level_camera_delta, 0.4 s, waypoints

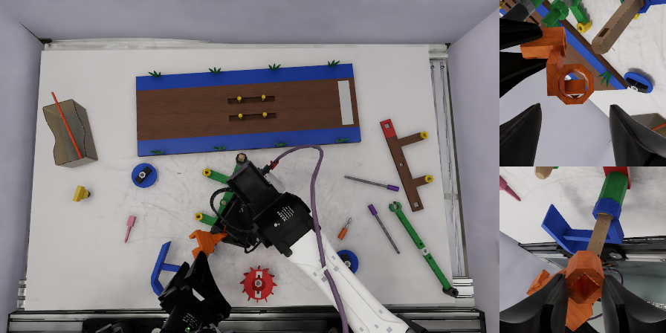R -52 680 -49, -44 89 -10, 75 31 -58, 26. L -102 648 -113, 29 79 55, -67 58 -48, 48. Camera 841, 1 99 13, 100 -1 0

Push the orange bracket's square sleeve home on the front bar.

R500500500500500500474 L494482494501498498501
